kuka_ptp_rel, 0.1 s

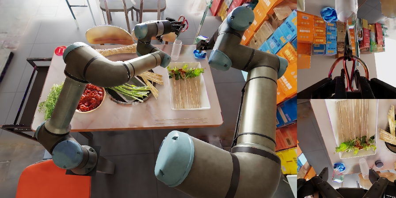R joints 70 -103 107 -118 -84 -14, 518 -327 354, 41 -3 -91, 8 100 0, 88. L joints 53 -42 69 -193 -107 8, 787 -208 303, 58 -78 -24, 81 58 6, 23. Camera -82 -47 958, 46 1 -89, 6 -100 2

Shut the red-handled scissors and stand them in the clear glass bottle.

L: PTP_REL {A1 -0.01, A2 -0.01, A3 0.07, A4 -0.01, A5 0.01, A6 0.00}
L: GRIP(0.0)
